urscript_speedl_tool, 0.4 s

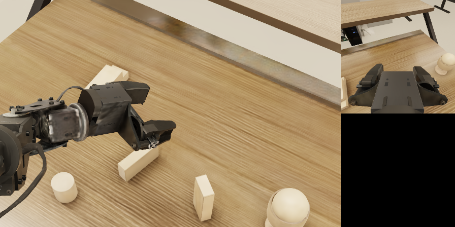R -20 440 350, 77 42 49, 54 0 -84, 50. Camera 576, 0 79 62, 100 0 0

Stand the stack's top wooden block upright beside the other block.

speedl(in_tool([-0.003, -0.122, 0.001, 0.37, 0.00, -0.17]), a=5)
rq_move(0)
